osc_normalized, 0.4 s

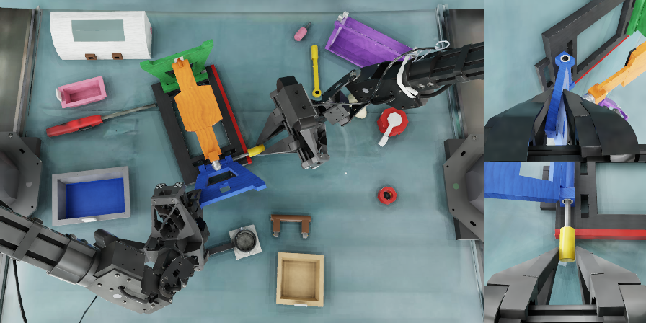R 76 -40 33, -31 73 -62, 93 37 -2, 13. L -30 83 68, 74 -15 -66, 67 22 71, 8. Camera -155 2 783, 26 0 -97, 1 -100 0

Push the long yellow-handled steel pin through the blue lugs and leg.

[-0.022, 0.033, -0.001, 0.000, 0.000, 0.000, 1.00, -0.006, 0.013, 0.000, -0.007, -0.003, -0.014, 1.00]
